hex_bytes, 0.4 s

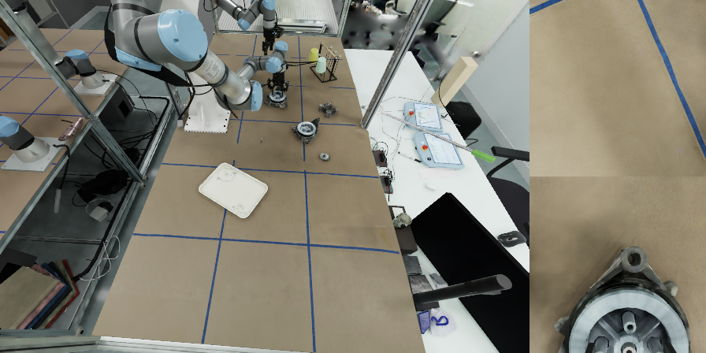R 93 935 1320, 0 100 0, 97 0 -23, 63. L 32 833 1650, 0 100 0, -45 0 -89, 87. Camera 1004, 1 82 57, 100 -1 0

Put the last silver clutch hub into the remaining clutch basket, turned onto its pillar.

7F28197FD800800800000800800800800800800004
